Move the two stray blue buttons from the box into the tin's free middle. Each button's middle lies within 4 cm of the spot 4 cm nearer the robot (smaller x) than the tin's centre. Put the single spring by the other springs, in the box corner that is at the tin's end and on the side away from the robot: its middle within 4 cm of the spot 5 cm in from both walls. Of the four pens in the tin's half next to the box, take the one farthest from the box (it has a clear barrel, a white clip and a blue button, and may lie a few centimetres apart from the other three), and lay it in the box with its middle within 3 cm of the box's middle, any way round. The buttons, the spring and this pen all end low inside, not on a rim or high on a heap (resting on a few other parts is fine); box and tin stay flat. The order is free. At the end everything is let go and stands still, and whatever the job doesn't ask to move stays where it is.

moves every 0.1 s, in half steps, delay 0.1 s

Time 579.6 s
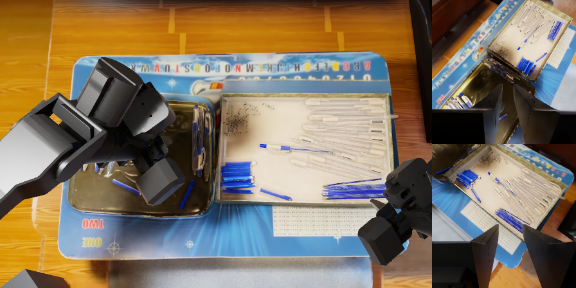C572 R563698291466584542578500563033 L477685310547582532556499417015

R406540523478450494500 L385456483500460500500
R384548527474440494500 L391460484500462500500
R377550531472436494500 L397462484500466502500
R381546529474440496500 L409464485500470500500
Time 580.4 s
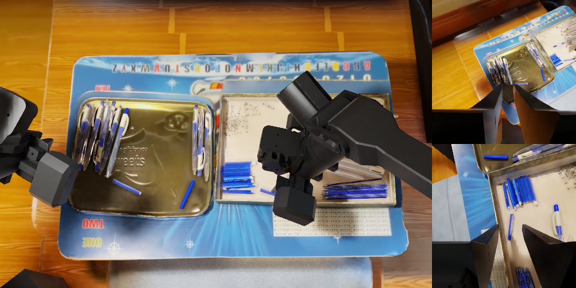C572 R524715301462591486520523595033 L439670305528582549587500451015

R492502501 L474490496500492500500
L490496497
hold
hold
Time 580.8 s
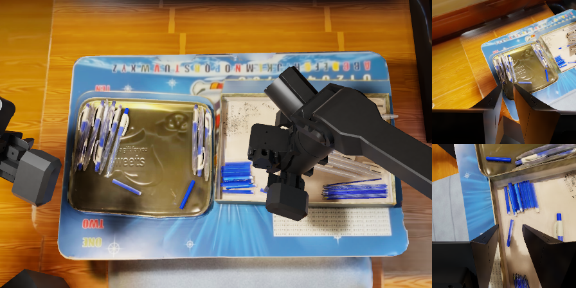C572 R522715301463591482516525595033 L434668304526582551589500455015

hold
hold
R500514498500500500486
R501526492500500500486
R503540490
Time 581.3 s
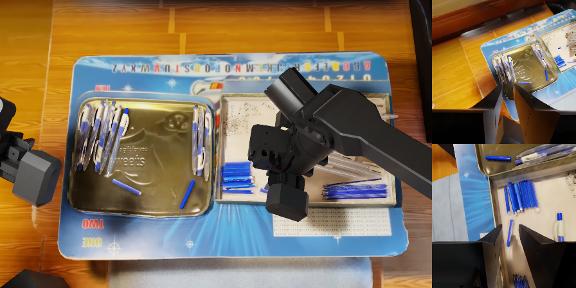C572 R522717301463591482516525595018 L434668304526582551589500455015

R503546490500500500505
R502542494
R500534498
R500522500
